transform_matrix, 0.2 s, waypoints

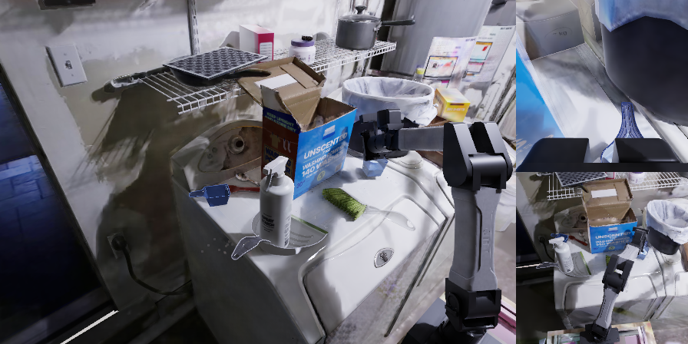R 480 -308 62, 70 -45 -56, -49 -87 8, 1. Camera 17 535 610, 65 -50 -57, -61 -79 1
matrix: 0.526 -0.489 0.696 0.480 -0.216 -0.868 -0.447 -0.308 0.823 0.085 -0.562 0.062; gripper: 0.001

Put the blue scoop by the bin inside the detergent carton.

matrix: 0.495 -0.484 0.722 0.450 -0.192 -0.871 -0.452 -0.298 0.848 0.085 -0.524 0.142; gripper: 0.000
